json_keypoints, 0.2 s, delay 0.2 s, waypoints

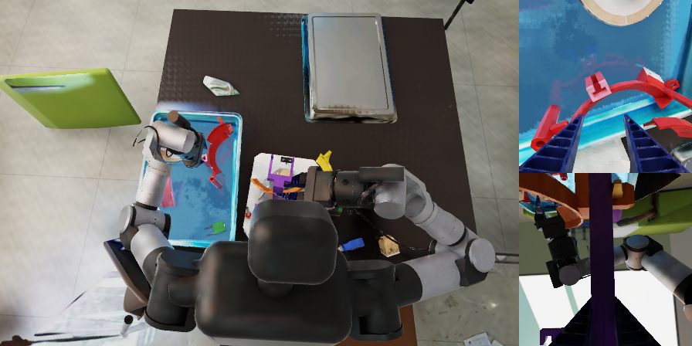R 252 -7 429, 10 88 -46, -99 12 3, 22. L 474 259 134, 23 -13 -96, 95 -16 25, 46. Camera -47 22 1341, 35 2 -94, 4 -100 -1
{"right": {"points": [240.6, -112.8, 484.1, 272.9, -9.4, 428.4, 231.3, -4.2, 429.6]}, "left": {"points": [445.7, 274.2, 249.3, 505.2, 253.8, 141.9, 441.8, 264.4, 125.2]}}

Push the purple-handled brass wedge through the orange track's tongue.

{"right": {"points": [214.2, -120.9, 430.0, 236.0, -15.8, 375.3, 216.1, -13.4, 375.8]}, "left": {"points": [469.2, 287.6, 237.7, 516.0, 270.5, 123.5, 449.3, 264.4, 116.9]}}
